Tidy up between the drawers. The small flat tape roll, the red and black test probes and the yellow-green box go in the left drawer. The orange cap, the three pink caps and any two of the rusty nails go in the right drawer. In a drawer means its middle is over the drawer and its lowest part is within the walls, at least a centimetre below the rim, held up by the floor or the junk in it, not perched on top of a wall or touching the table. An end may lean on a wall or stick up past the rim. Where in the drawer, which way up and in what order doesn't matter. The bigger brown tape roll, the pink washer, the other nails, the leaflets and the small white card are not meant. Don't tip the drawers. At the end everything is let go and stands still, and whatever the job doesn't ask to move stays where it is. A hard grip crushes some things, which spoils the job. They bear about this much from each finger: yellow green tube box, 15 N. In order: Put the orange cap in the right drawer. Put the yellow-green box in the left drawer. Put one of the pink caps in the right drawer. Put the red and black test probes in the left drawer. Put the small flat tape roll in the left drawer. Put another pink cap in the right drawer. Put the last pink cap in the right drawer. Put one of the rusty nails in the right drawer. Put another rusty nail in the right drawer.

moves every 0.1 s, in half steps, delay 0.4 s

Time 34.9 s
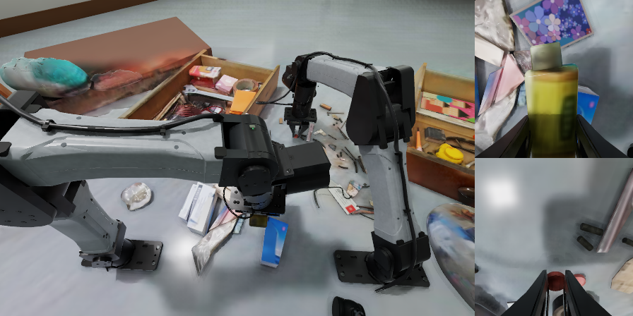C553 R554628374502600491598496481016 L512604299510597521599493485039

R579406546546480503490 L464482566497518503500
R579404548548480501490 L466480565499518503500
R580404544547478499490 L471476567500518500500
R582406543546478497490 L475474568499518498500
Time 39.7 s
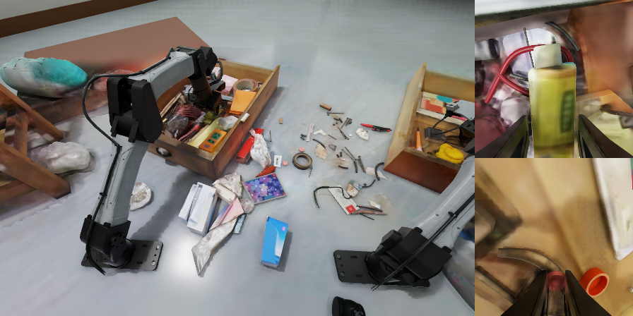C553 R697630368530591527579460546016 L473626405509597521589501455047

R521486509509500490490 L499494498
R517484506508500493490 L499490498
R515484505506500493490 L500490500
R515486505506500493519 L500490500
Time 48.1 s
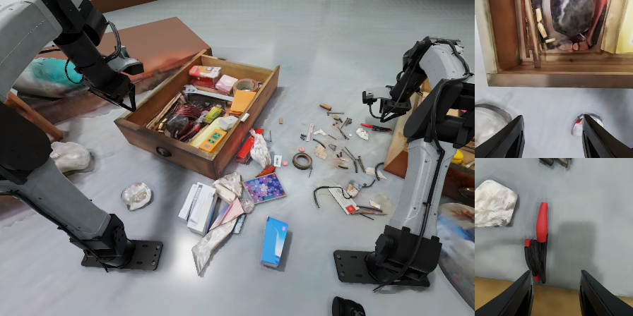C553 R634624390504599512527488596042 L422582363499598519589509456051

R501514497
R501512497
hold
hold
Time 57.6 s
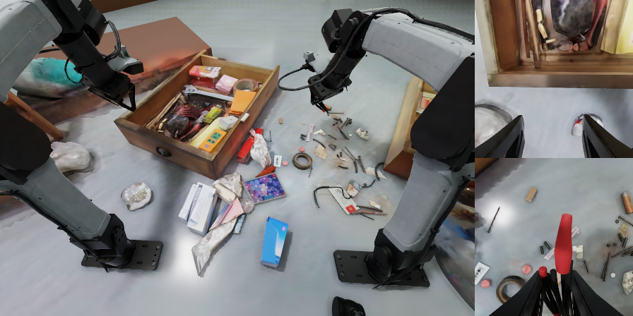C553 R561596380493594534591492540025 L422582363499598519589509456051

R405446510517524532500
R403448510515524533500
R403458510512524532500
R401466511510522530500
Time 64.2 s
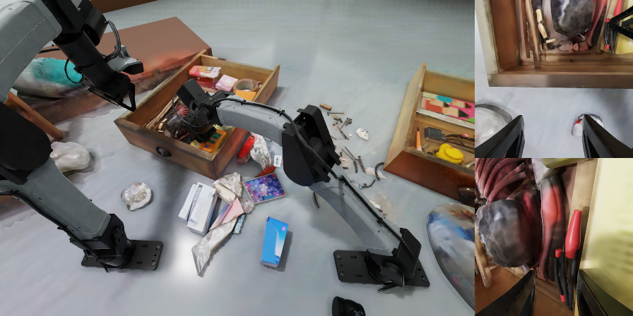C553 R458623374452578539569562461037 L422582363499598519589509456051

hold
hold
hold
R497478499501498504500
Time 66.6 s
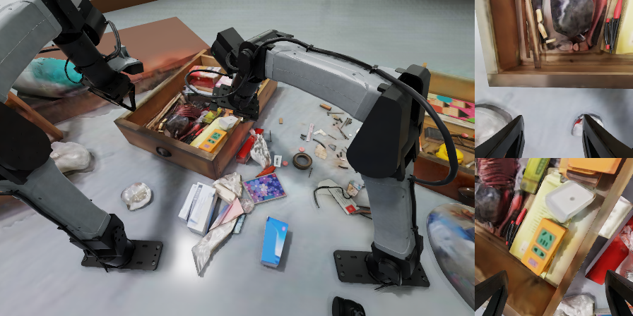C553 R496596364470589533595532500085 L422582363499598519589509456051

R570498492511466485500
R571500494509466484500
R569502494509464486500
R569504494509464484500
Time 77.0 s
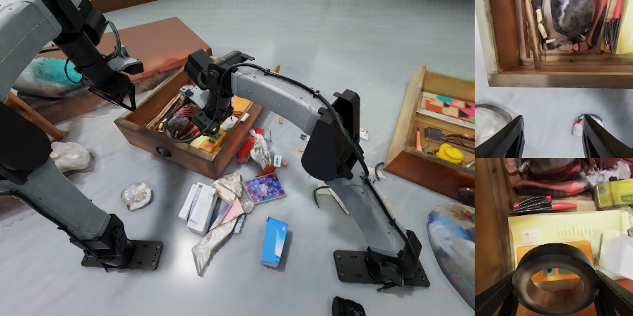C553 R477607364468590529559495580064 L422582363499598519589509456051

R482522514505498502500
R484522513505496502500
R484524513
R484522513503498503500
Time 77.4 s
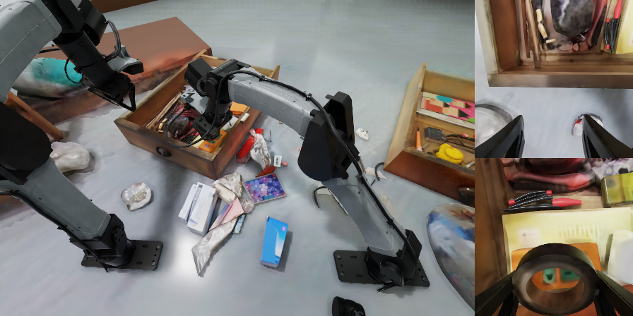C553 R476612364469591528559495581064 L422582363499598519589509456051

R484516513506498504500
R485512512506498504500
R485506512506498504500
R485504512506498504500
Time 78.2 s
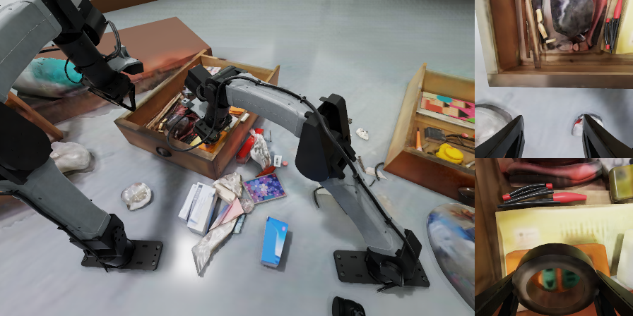C553 R476616364471592527559495581064 L422582363499598519589509456051

R495500504
hold
hold
R502504499
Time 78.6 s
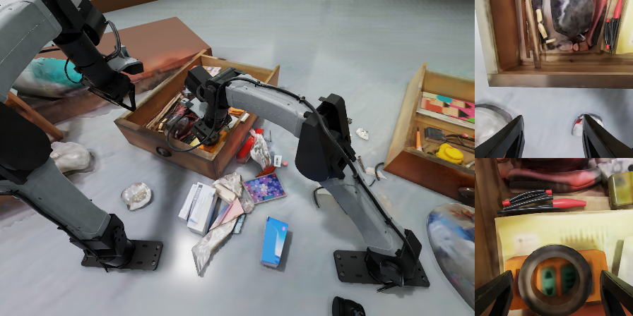C553 R475617365469591528559495581076 L422582363499598519589509456051

R502504499
R501504497
R501504497
hold
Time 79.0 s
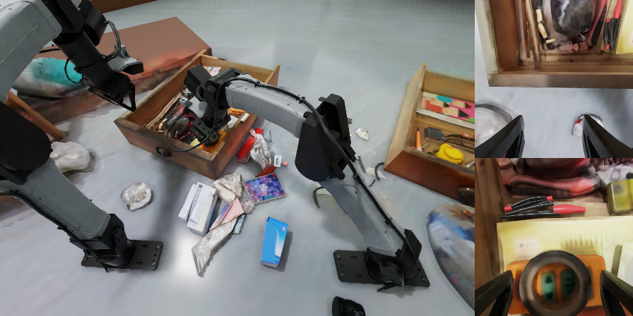C553 R474616366468590529558495581076 L422582363499598519589509456051

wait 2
R502476499501500502500
R502452499502500506500
R514412497507498508500
R526378496510494509500
R555380487508494503495
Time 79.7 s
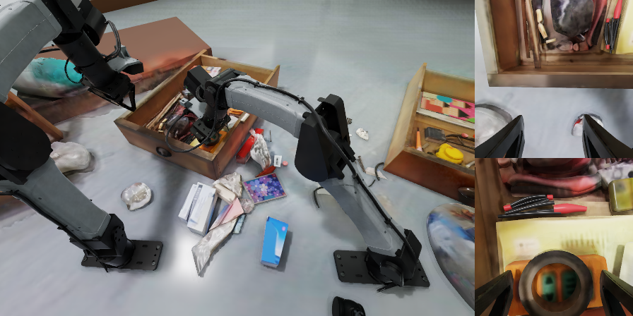C553 R474617366468590529558495581076 L422582363499598519589509456051

R573374484508494503495
R590384482506494500492
R597414483503494497492
R598448481500494494492
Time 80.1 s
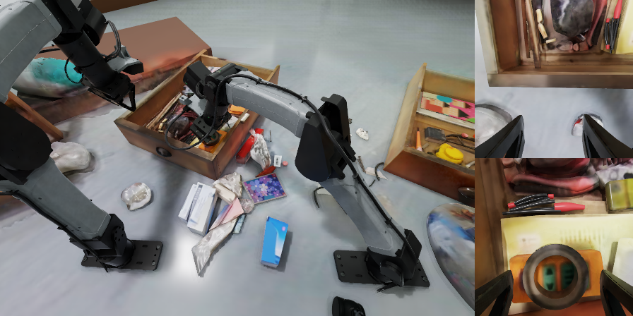C553 R475613365468591528557494582075 L422582363499598519589509456051

R597472474497492493492
R596478475499492492492
R591474479502492495492
R586470483504492499492
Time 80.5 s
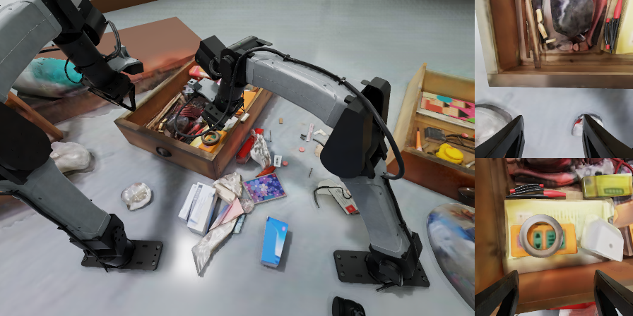C553 R487599362469591529554491583065 L422582363499598519589509456051

R582474485504492500492
R582480485504490500492
R580486484504490500492
R578492484504490500492
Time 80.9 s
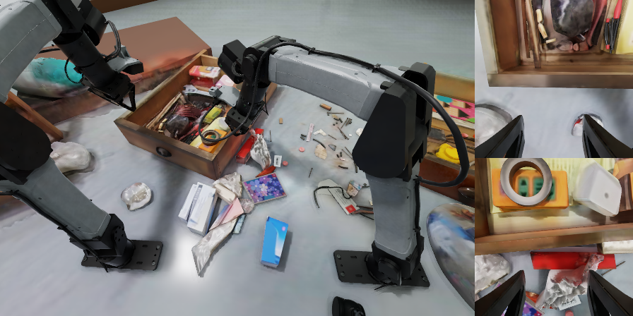C553 R503602358478595523551491585053 L422582363499598519589509456051

R578496484504490499492
R576500485504490499494
R568512486502490499500
R561524487503490501500
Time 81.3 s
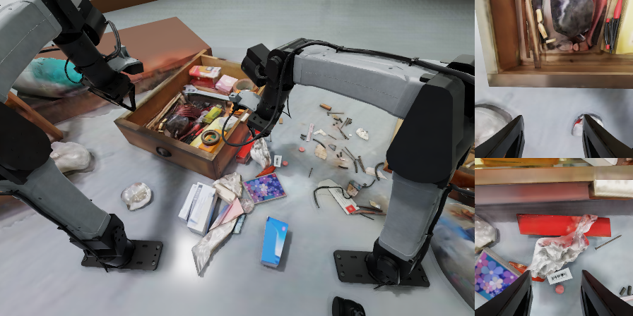C553 R517605354482596520548491587042 L422582363499598519589509456051

R555532487503490501500
R535514495503492503500
R518512502504492505500
R505510507507492506500
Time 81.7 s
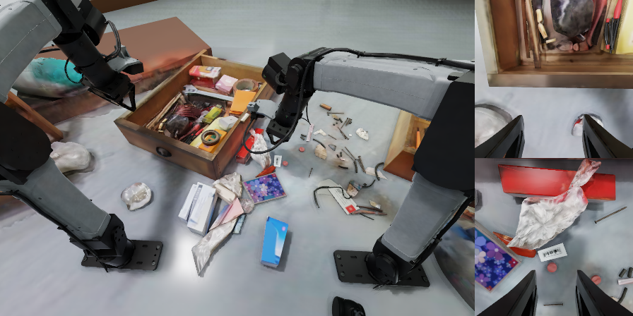C553 R530610351486598516545492589035 L422582363499598519589509456051

R506522500502494506500
R508524499500496504500
R507520502
R505518502
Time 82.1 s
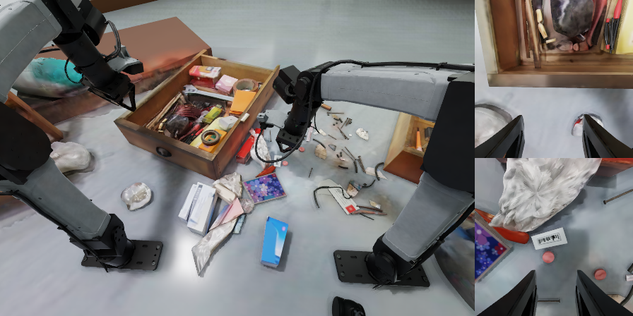C553 R536617350488598514542492591035 L422582363499598519589509456051

R504520500499498503500
R504516499
R504516499
R506516498497500503500
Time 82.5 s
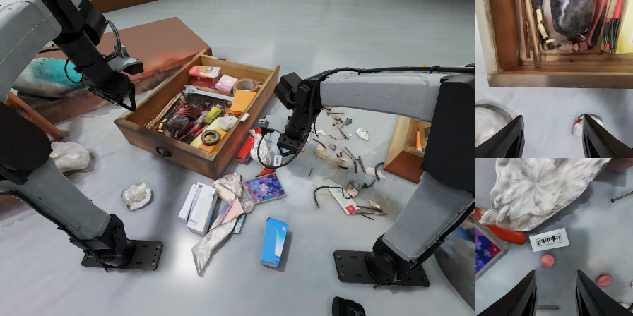C553 R537621350487598514540492592035 L422582363499598519589509456051

R506518498
R506514498
R505508496
R503502497
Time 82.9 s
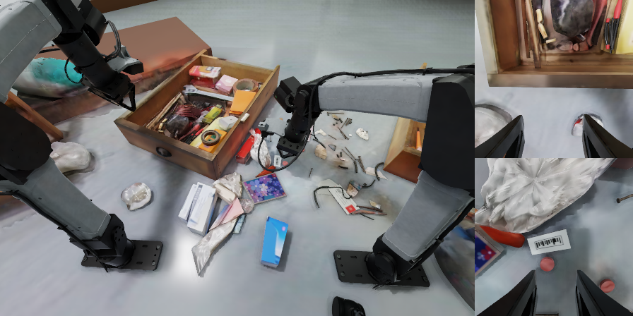C553 R537624350487598514539492592035 L422582363499598519589509456051

R503500497
R505500496
R505500496
R505500496
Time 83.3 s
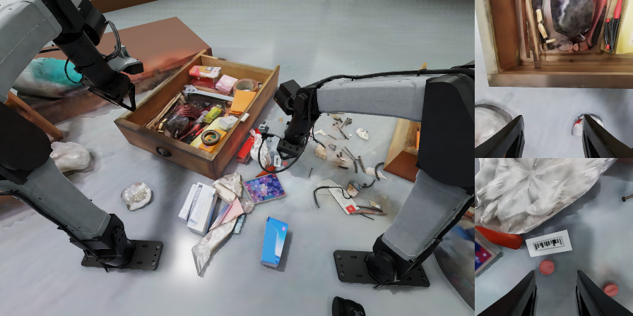C553 R538626350487598513538493592035 L422582363499598519589509456051

R501498497
R499496498
R498494501
R498494501
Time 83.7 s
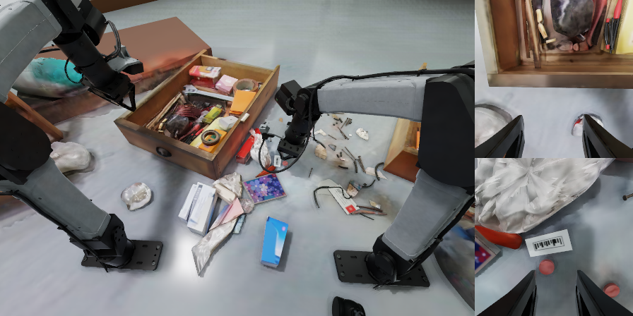C553 R538626350487598512539494592035 L422582363499598519589509456051

R500494500
R500494500
R500494500
R504512494497500497500
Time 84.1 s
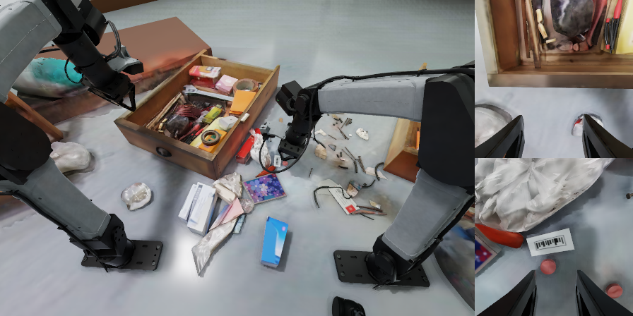C553 R538627349486598512539495592035 L422582363499598519589509456051

R507526491494500496500
R508534488491500495500
R509538490489500494500
R506540493489500494500
R506542493489500494500
R506538493491500493500
R506534493491500495500
R506534493491500495500
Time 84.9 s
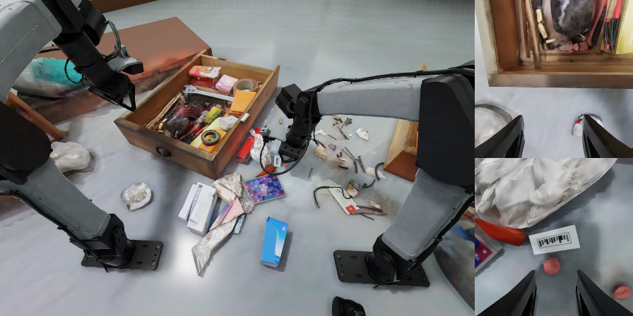C553 R539629348487599509539496592035 L422582363499598519589509456051

R506536493491500493500
R506532493491500495500
R506524493493500494500
R505518496494500496500
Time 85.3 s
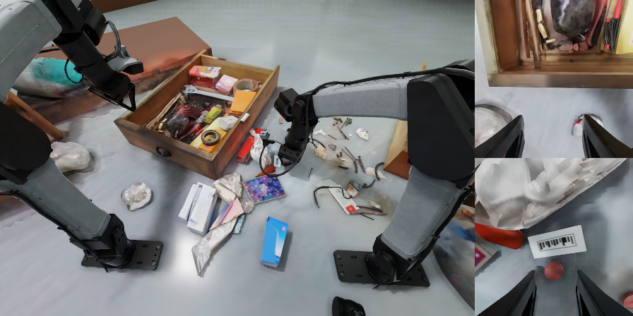C553 R539632347489599506539498592035 L422582363499598519589509456051

R505518496494500496500
R505518496494500496500
R505516496494500496500
R503514497497500497495
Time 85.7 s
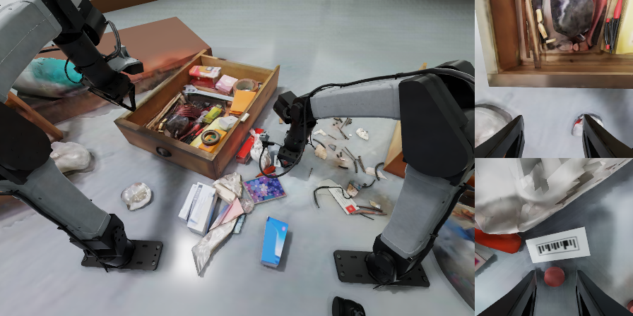C553 R539634347490599505539499592035 L422582363499598519589509456051

R504506499499500498495
R502504499499500498492
R502504499499500498492
R501504497499500498492
R501502497497500499492
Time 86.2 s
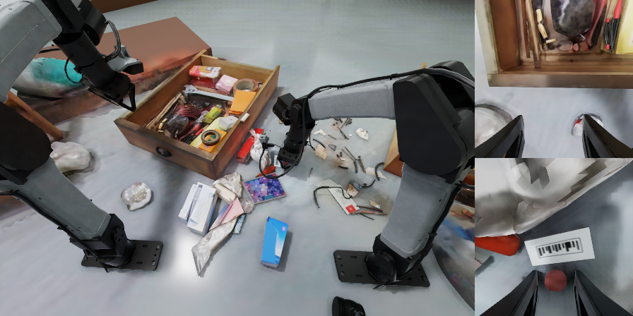C553 R540636347491599503539500592032 L422582363499598519589509456051

R500502496497500499492
R500502496497500499492
R500502496497500499492
R503502497497500499495
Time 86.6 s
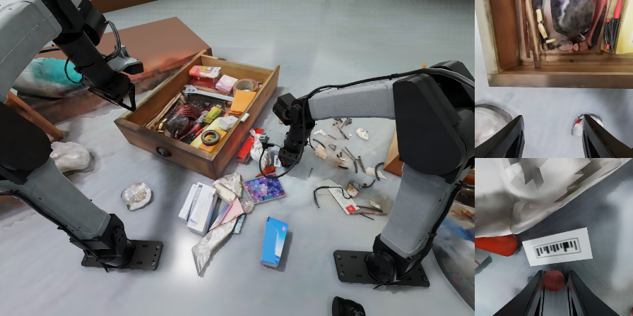C553 R540636347491599504539500592021 L422582363499598519589509456051

R503502497497500499495
R501500497498500501506
R499498498
hold
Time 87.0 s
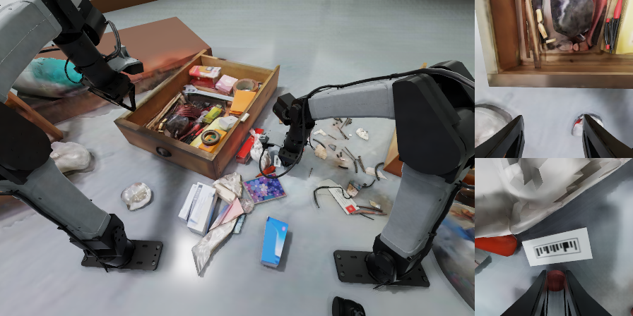C553 R540636347491600504539500592016 L422582363499598519589509456051

hold
hold
hold
R499476498
R499452498503500501500
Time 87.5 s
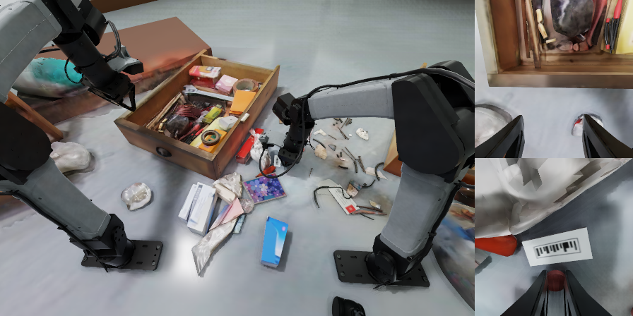C553 R540636347491600503539500592016 L422582363499598519589509456051

R510412505508506503500
R521376515516512507500
R544372524520516507500
R562386527523518508500
R573414523519518505500
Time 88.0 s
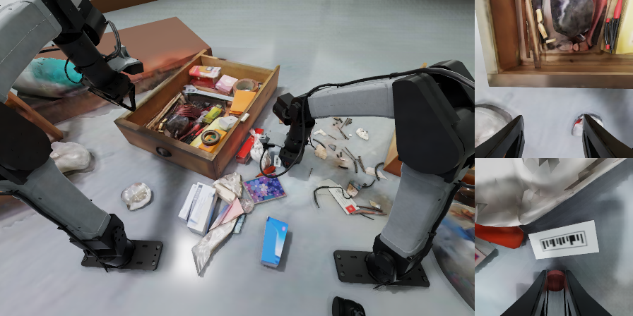C553 R541635346493600500539503592016 L422582363499598519589509456051

R579438520516516502500
R579448520518514502500
R580452522520512501500
R582452522521512498500
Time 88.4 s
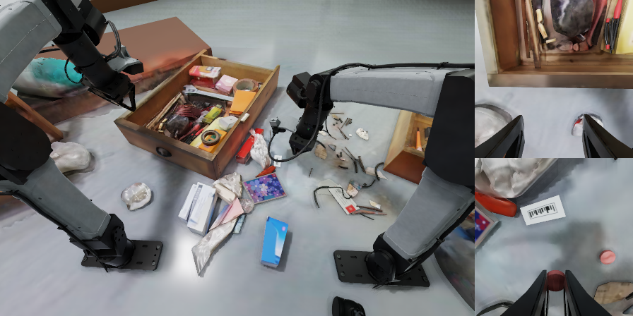C553 R548620348490599506546499589016 L422582363499598519589509456051

R582452522521510498500
R582454522520510496500
R584454523520510496500
R584452523521510494500
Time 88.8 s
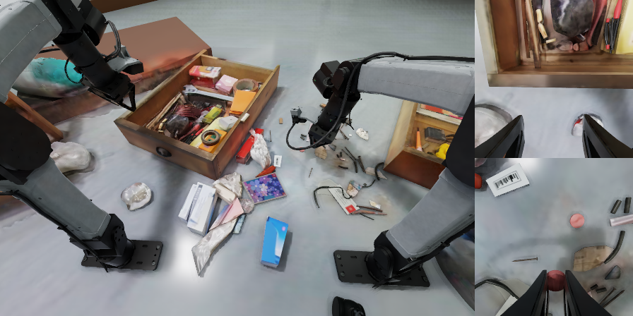C553 R561615351491599510555497583016 L422582363499598519589509456051

R583448525523510493500
R585442529525512492500
R586438533527512492500
R587436535526512490500
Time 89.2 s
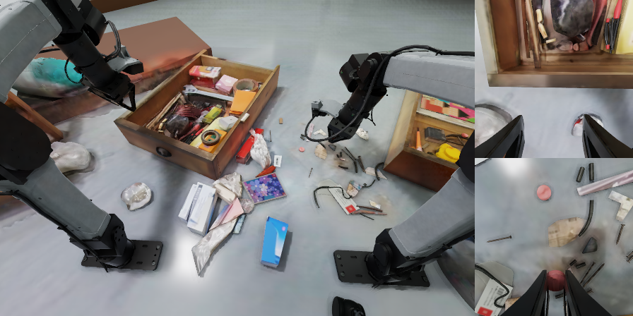C553 R575613353492599514562494578016 L422582363499598519589509456051

R587438535525512488500
R589438534523510489500
R588444532523512487500
R592450530521512487500
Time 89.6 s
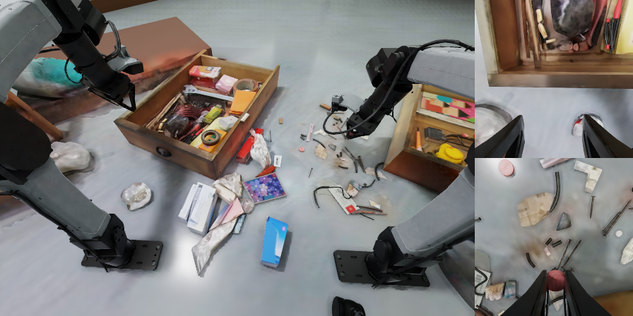C553 R589610355495598518568491572016 L422582363499598519589509456051

R590458531516512487500
R590462533515512488500
R592462532516512487500
R593462530516512485500
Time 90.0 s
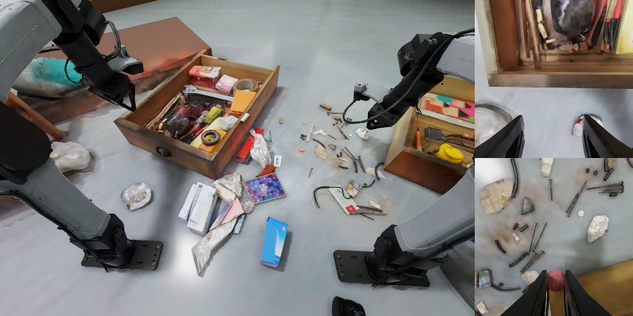C553 R602604359500597525574483566016 L422582363499598519589509456051

R593460530516514485500
R594462532516514485500
R596464531516514485500
R597468528516514485500
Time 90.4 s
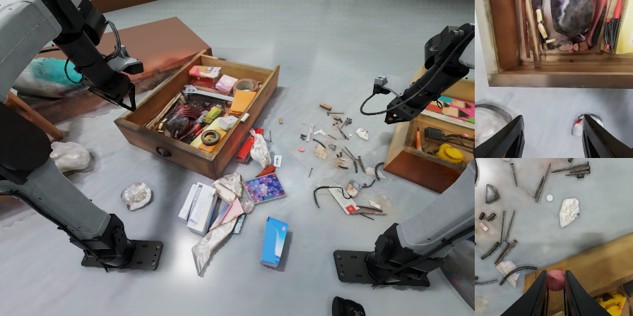C553 R616602361504596527578480559016 L422582363499598519589509456051

R597470528516514485500
R598472530515514483500
R599472532515514483500
R601478533515514483500
